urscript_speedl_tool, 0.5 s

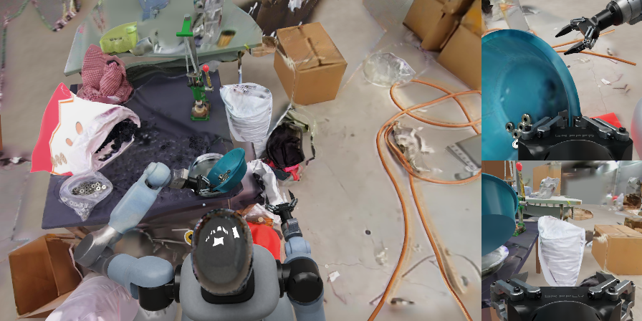R 144 1225 578, -19 24 95, 98 -3 20, 103. L -122 1186 569, 76 64 7, -8 19 -98, 7. Camera 1360, -2 85 52, 100 2 0

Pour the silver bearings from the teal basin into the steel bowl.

speedl(in_tool([0.000, 0.000, 0.000, 0.00, 0.00, 0.00]), a=5) # right
rq_move(0) # right
speedl(in_tool([0.002, -0.030, 0.012, 0.12, 0.40, -0.46]), a=5) # left
rq_move(255) # left
